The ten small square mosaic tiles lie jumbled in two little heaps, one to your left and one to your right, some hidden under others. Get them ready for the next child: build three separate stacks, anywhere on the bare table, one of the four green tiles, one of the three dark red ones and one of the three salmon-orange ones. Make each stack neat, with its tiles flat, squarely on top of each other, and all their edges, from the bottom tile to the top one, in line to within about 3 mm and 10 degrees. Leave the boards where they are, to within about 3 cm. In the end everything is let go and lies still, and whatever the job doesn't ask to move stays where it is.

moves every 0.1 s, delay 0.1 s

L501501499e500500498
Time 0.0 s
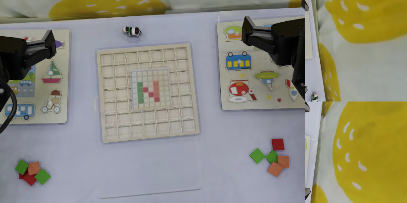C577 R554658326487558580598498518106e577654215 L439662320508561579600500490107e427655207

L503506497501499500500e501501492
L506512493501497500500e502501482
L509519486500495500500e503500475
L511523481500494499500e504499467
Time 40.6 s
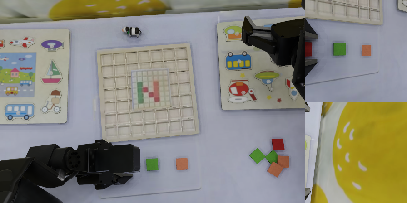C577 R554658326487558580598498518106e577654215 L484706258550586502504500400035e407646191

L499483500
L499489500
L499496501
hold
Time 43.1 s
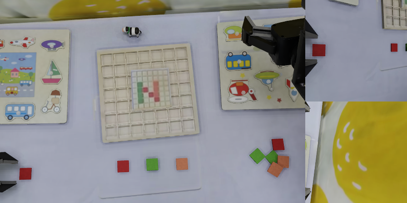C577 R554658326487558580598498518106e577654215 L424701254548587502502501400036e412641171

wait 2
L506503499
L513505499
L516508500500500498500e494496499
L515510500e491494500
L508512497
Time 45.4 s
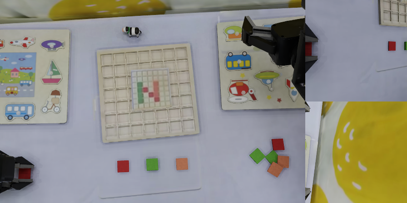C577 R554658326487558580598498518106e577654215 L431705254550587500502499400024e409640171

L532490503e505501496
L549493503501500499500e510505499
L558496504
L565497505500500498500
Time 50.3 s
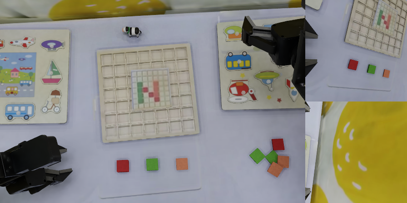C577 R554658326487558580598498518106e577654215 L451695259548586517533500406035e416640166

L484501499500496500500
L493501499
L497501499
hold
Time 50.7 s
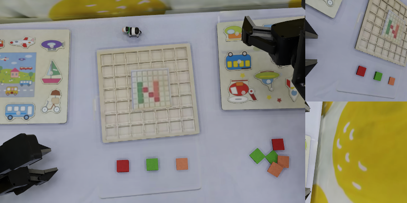C577 R554658326487558580598498518106e577654215 L445695259547586519538500408035e416639164

hold
R500500501e500500500
R501500503501500501500e501500498
R503499505502499502500e502500496
R505500507503499503500e502500494
R507500509504499503500e503500492
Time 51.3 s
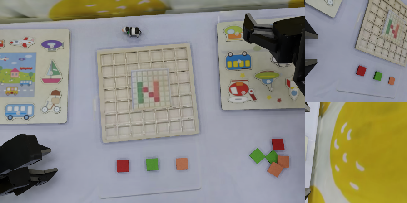C577 R554657327485557581598500519106e577654214 L445695259547586519538500408035e416639164

R508500509505497503500e504499490
R510499510507496503500e505499489
R511500508507495501500e505499488
R511502505507493499500e505499488
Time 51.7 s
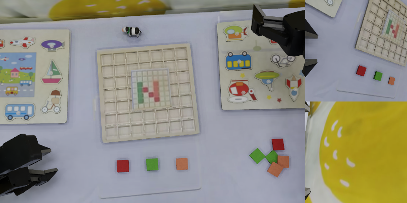C577 R557655332477547585597502524106e579653210 L445695259547586519538500408035e416639164

R509501503507490498500e506498487
R508504499506488496500e506498487
R507507494506487493500e506497486
R504512488505484491500e506497484
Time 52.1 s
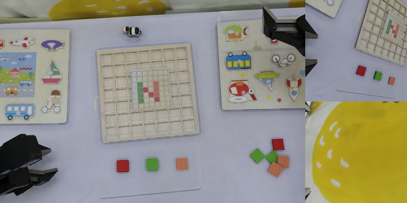C577 R559655334466539586593496538106e581653206 L445695259547586519538500408035e416639164

R501518481503481489500e507496484
R501524475500480487500e507496485
R500531469498479486500e506496485
R500536463496478485500e506496485
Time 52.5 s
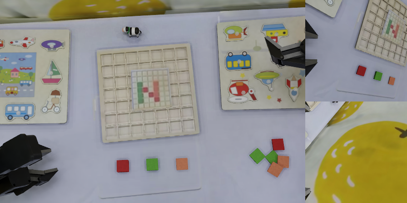C577 R559662325448543574573478565106e584651199 L445695259547586519538500408035e416639164

R503542457492477483500e506495486
R506544453490478483500e506495487
R509544449489478483500e506495487
R513543446487479483500e505495488
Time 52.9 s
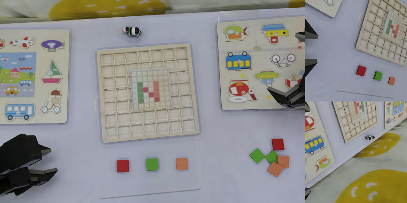C577 R559676309439561552544472585106e586650195 L445695259547586519538500408035e416639164

R517540447486481484500e505495489
R519535449486482486500e505495491
R521530453487485487500e504496492
R520524459488487489500e503496493
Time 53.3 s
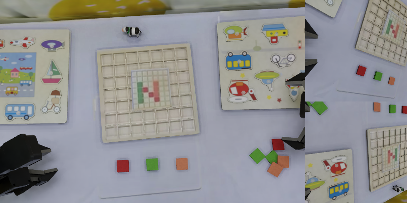C577 R565694284447583516507486599106e588648190 L445695259547586519538500408035e416639164

R517518465490490491500e503497494
R514513475493493493500e502498496
R508507485495496496500e501499498
R504503494e501499500
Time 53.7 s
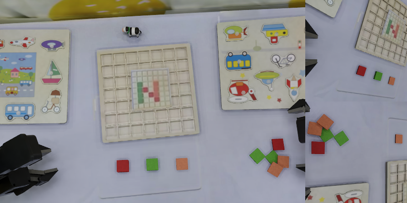C577 R571701271456590498493499600106e588647188 L445695259547586519538500408035e416639164

R502501499
hold
hold
hold
R498501499500500501460
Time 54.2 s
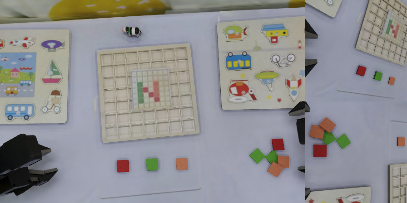C577 R572701271457590497492500600106e589646188 L445695259547586519538500408035e416639164

R496502499500501502460
R492502500500501504460e514493498
R489502499499501505460e518490498
R492506496498501503466
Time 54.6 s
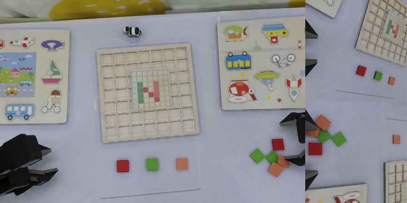C577 R570701271453588498494499600065e591646187 L445695259547586519538500408035e416639164

R492509498499501503479
R494511499500501502493e508496501
R496512500e511494502
R499511497
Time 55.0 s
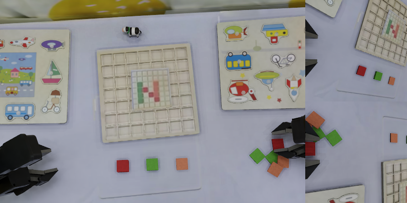C577 R567705271450587498495499600031e594644187 L445695259547586519538500408035e416639164

R499509498
R500506499
R500503500
R500501501500500500485e508496502
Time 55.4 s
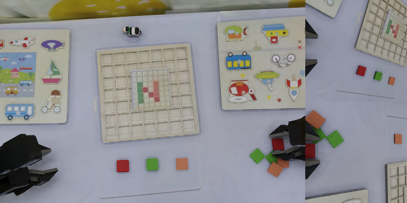C577 R567708270450587497495500600031e595643188 L445695259547586519538500408035e416639164

R500501501500500500485e509495502
R500501499499500500490
R499501498499500500494
R499501498500500500494
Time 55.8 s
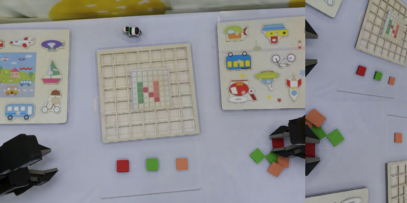C577 R567708271450587498495500600023e597642188 L445695259547586519538500408035e416639164

R499501498500500500494
R499501499500500500504
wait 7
R500498499
R500495499
R497489499
R495484500
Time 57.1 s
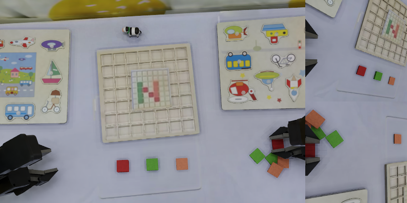C577 R567708270450587497495500600023e597642188 L445695259547586519538500408035e416639164

R483485498e502497496
R472488496e499499496
R455492492
R444495491
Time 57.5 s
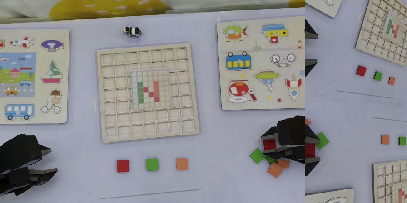C577 R561703269451587498496500600023e597641186 L445695259547586519538500408035e416639164

R438496490
R439496491
R439496492
R439496492
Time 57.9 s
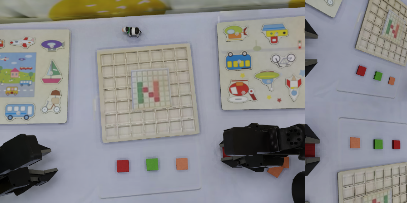C577 R535702265451587498496500600023e586646184 L445695259547586519538500408035e416639164

R439496492e480510508
R439497492e481510511
R440497491
R439497491
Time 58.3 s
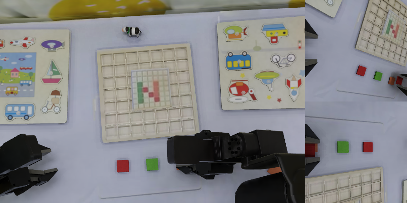C577 R511702261451587498496500600023e576651187 L445695259547586519538500408035e416639164

R448498492
R456498493e487507517
R472499496e500505519
R484498499
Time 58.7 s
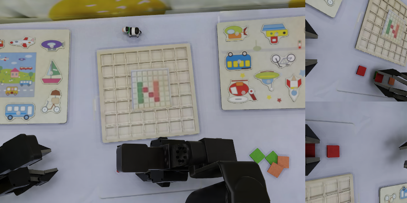C577 R491702258450587498496500600023e566654190 L445695259547586519538500408035e416639164

R494499501
R498499501
hold
hold
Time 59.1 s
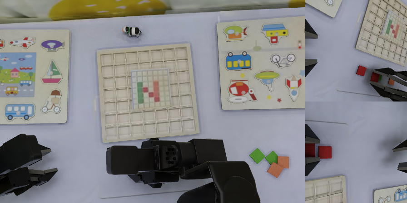C577 R488701258450587498495500600023e566654193 L445695259547586519538500408035e416639164

R492502501
R484503501
R481505500
R482507501e499503517
R488508501e506503519
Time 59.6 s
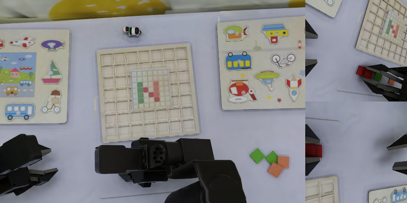C577 R482703258450586498496500600023e562655195 L445695259547586519538500408035e416639164

R496508502
R499506500
R500503499
R500502500e511500512
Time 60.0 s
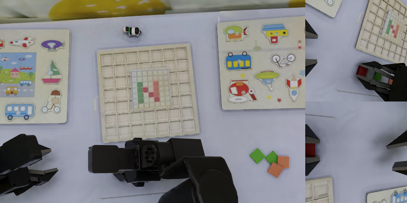C577 R480706259450587498495500600023e564656199 L445695259547586519538500408035e416639164

Re513500515
R502500502
hold
hold
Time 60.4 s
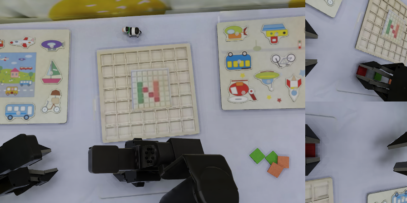C577 R480706258450587498495500600023e566656203 L445695259547586519538500408035e416639164

Re504500504
Re504500504
hold
hold
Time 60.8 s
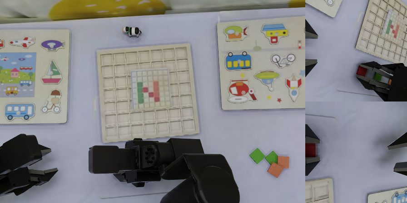C577 R480706258450587498495500600023e567656203 L445695259547586519538500408035e416639164

hold
R500500500500501500514
R500500500500501500512
R499499499500500500508
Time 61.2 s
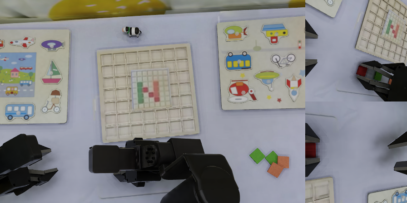C577 R480706259450587498496500600030e567656204 L445695259547586519538500408035e416639164

Re505500508
R499497499e507500510
R501496502
R502492501500501500500
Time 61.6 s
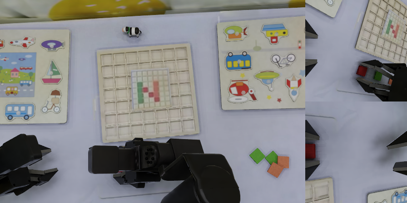C577 R480706258450587498496500600034e569656205 L445695259547586519538500408035e416639164

R505490500
R517491500500505501500
R530493501500510500500
R546497500499515500500e529491474
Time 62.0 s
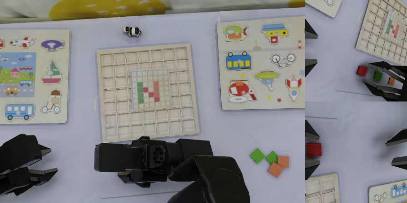C577 R485702259450586501502500600034e572655203 L445695259547586519538500408035e416639164

R555498501500518500500e532486465
R561500500500519499500
R560501498499519500500
R561502499499519500500
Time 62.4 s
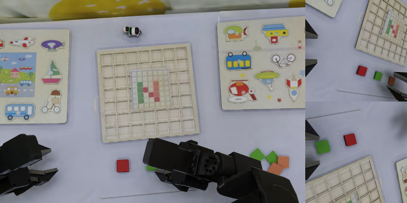C577 R504701260451586513524499597034e582650192 L445695259547586519538500408035e416639164

R561501500499519499500
R562501499499519499500
R561501500500519500500
R562502500499519499500
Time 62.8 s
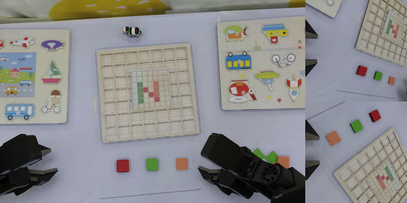C577 R528701261456586525549500587034e587641175 L445695259547586519538500408035e416639164

R563502499499519499500
R554501500500517499500e488487476
R547502499499514499500
R530501500500509499500
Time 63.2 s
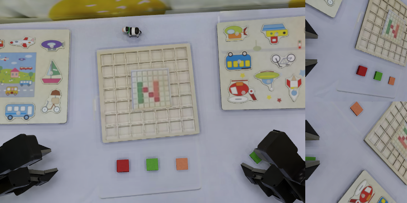C577 R553701261464586536571500570034e584634162 L445695259547586519538500408035e416639164

R519501499500506499500
R507501498
R504501499e506497500
R501501499e507498501
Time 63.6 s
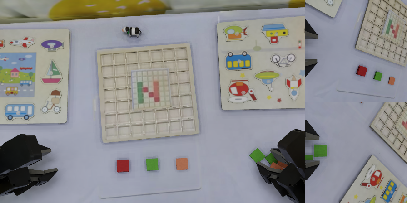C577 R560701261467586538576500565034e582633160 L445695259547586519538500408035e416639164

R502501498
hold
hold
hold
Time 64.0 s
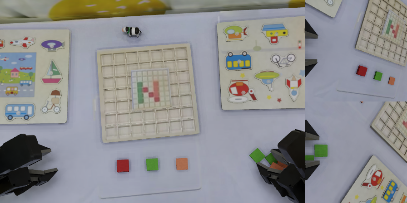C577 R560701261467586538576500565034e583633160 L445695259547586519538500408035e416639164

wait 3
R496502505
R491504511
R489509513
R490512512
R494513507e506506512
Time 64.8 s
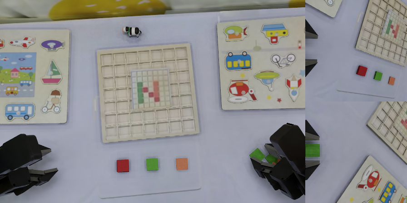C577 R557703264467586538576500565034e583636163 L445695259547586519538500408035e416639164

R496512504e507503508
R499509501
R499506500
R499503501
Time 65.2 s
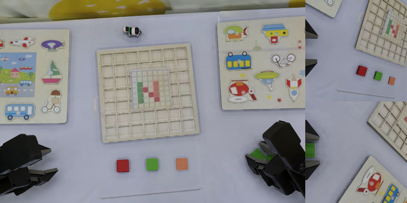C577 R556708266468586538576500565034e584637166 L445695259547586519538500408035e416639164

R499502501
R499501500500500500482
R500501500500500500482e507499503
R500501500500500500488e507499503
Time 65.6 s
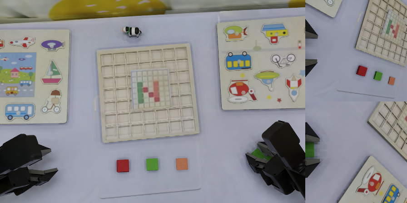C577 R556708266468586538576500565028e584637166 L445695259547586519538500408035e416639164

R500501499499499500494
R500501499499500500494
R500501499499500500494
R499501499499500500504
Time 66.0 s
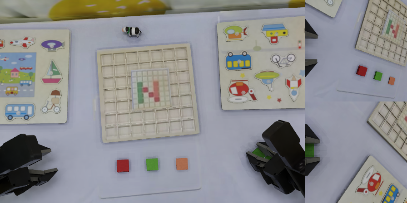C577 R556708266467586538576500565023e586637167 L445695259547586519538500408035e416639164

hold
hold
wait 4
R500498499
R500495499
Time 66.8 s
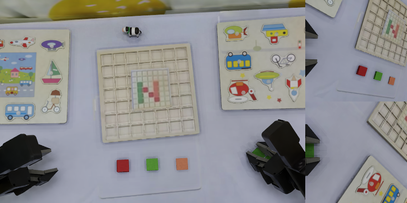C577 R556708266467587538576500565023e586637167 L445695259547586519538500408035e416639164

R498489500501499500500
R496484500501498500500
R484485498501491500500
R472487498501485500500
